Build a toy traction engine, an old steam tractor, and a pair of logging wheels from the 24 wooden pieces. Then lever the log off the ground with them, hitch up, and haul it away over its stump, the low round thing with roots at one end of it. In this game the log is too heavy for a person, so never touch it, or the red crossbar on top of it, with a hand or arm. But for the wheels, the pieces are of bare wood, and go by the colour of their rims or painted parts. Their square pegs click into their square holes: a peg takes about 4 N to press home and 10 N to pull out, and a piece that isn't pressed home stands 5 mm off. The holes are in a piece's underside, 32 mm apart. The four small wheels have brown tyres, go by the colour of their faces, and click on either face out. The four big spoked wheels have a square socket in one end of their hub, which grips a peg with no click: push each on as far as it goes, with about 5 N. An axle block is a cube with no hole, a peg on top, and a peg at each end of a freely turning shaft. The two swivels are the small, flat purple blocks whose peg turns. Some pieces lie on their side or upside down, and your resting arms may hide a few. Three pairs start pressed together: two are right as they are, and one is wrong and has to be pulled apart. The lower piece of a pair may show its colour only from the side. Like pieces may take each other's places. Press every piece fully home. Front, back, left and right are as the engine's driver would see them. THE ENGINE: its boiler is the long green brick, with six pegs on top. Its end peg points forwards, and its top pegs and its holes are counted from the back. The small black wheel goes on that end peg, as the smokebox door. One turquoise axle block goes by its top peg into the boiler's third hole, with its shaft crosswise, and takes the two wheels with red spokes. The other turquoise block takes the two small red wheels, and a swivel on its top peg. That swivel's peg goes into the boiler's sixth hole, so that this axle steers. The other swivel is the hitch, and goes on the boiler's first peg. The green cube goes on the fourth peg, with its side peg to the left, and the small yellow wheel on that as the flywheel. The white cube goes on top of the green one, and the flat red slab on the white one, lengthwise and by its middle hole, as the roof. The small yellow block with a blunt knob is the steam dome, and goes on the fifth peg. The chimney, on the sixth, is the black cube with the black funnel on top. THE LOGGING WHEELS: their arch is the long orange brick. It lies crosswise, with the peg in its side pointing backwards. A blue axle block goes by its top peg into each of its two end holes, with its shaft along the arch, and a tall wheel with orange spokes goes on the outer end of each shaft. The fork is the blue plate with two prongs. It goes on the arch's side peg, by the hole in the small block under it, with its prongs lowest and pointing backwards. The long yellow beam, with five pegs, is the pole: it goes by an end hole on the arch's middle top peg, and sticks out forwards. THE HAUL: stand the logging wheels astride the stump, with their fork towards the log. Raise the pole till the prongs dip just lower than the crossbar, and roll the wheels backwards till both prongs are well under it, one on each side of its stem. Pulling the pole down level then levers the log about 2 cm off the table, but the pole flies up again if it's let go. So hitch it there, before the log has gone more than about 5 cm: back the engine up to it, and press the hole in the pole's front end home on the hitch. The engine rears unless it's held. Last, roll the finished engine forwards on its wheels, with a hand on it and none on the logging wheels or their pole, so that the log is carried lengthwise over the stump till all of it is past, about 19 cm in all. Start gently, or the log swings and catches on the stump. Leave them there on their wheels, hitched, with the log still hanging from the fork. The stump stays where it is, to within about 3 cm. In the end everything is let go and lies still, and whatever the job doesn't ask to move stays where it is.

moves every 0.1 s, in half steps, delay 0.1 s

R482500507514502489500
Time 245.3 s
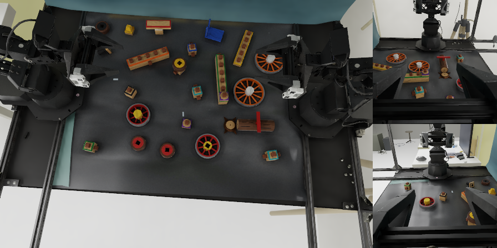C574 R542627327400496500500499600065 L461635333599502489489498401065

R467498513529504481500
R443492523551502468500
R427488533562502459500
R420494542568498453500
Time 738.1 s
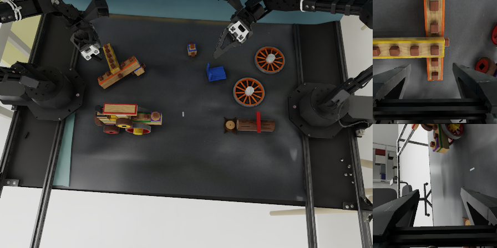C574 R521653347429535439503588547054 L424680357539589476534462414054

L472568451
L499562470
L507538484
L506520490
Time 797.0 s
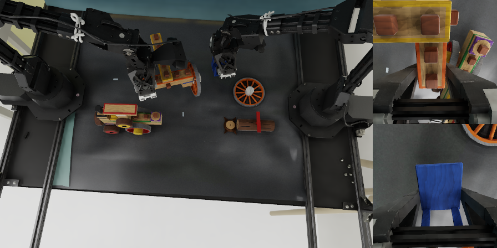C574 R532683359502600505519505402049 L470665327502600497537496407031

R551392480 L567504469502420498490
R543420482 L569504467502418498490
R549444480502494504490 L567508465502420498490
R561454473504490506490 L565510465502420496490
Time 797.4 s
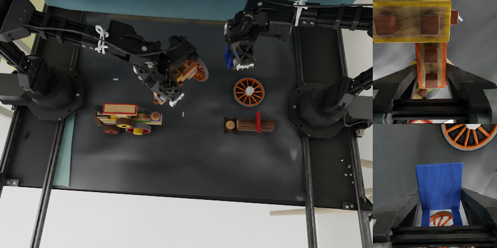C574 R541668355501600506519506402049 L482668319503600500579497439031

R541484478513464517490 L559512467504422496490
R515510485519442527490 L557512465504424496490
R480534495525428533490 L545508472504442496490
R458542502530426535490 L533504479502458496490
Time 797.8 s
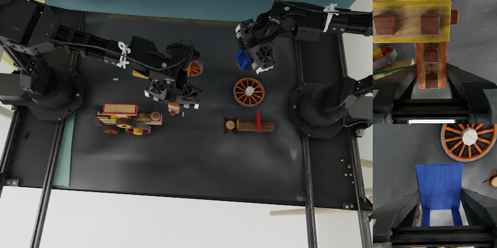C574 R546667353485598513545519413050 L493672312504600504598497482031

R444542504533426533490 L520496489502478498490
R440538503537426532490 L510492498502492498490
R442532501541428530490 L504488502
R446530498545428530490 L504488504
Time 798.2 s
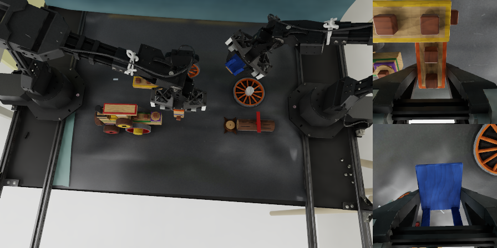C574 R537674353458588521571546447050 L495673310504600505600497491031

R452526492547430528490 L504488504
R455520486549432528490 L504488504
R459512480551434528490 L502490502
R463506478555434528490 L502494502
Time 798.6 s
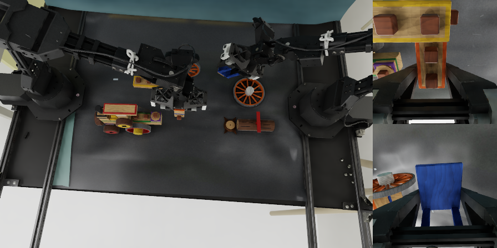C574 R530677352435572523574567495050 L496673310504600505600496491031

R471500473557438528490 L500494500
R477494469559440527490 L500494500
R485486467563444529490 L500496500
R488482462565448529490 L500496500
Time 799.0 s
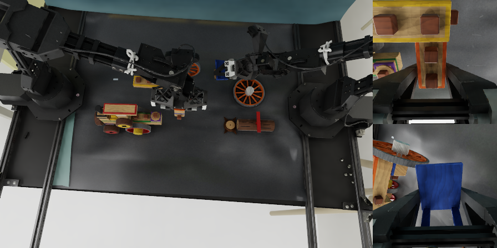C574 R527676347417552519555570546050 L496673310504600505600496491031

R496474460565452531490
R504470454568454533490 L500496500
R512464453570458535490 L500496500
R520458451570462535490 L500496502
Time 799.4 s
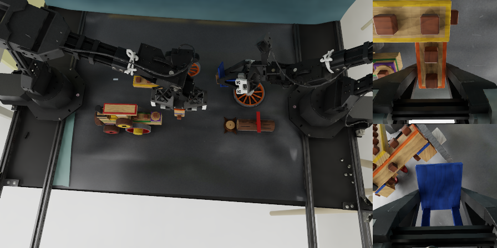C574 R528671341405528512525548584050 L496673310504600506600496491031

R522454451572468537490
R522452451572472539490
R476480463555480532490
R431508479539486524490
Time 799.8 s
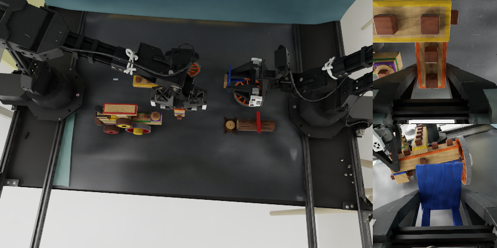C574 R531665334400505503504510599050 L496672310505600505600496491031

R403520486521492515490
R395518489508496510490
R409508484
R423502483
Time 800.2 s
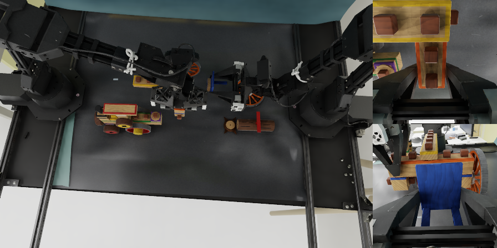C574 R515669332400500500500502600050 L496672310505600505600496491031

R453496486
R475496489
R490496492
R492496494
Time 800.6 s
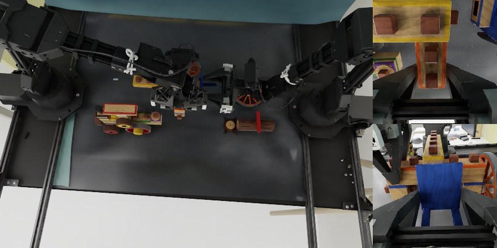C574 R510669332400500501501502600050 L496672310505600505600496491031

R492496492
R492494492
R496494494
R498496496
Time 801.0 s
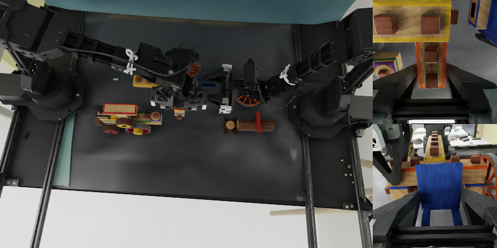C574 R509669331400499500500502600050 L496672310505600505600496491031

hold
hold
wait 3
R498498500498502502490
R498494498498502504490
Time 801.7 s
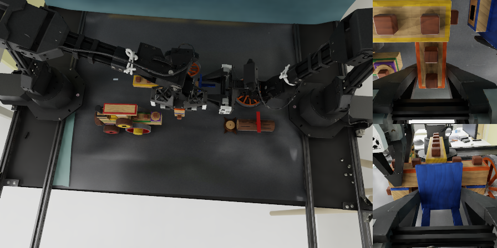C574 R509668331400498500500502600050 L496672310505600505600496491031

R494496496
R490496498
R490498500
R490502500
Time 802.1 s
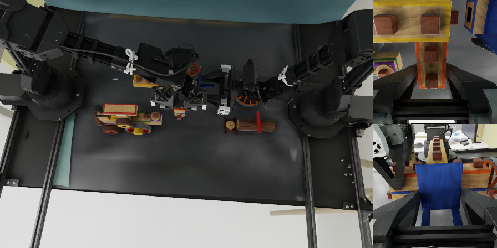C574 R508667330400496500500502600050 L496672310505600505600496491031

R494502500
hold
hold
hold
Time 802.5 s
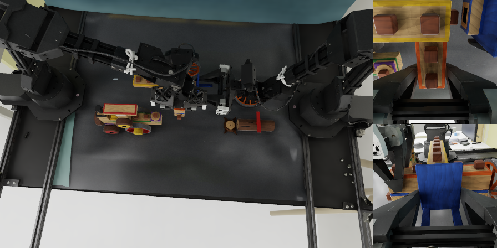C574 R507668330400497500500502600050 L496672310505600505600496491031

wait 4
R498500500
R498500498
R496500498
R496500500
R496502500
R496502500
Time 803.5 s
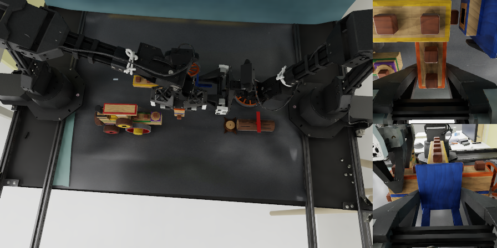C574 R506667330400496500500502600050 L496672310505600505600496491031

R496502500
R496502500
R494502500
R494504500
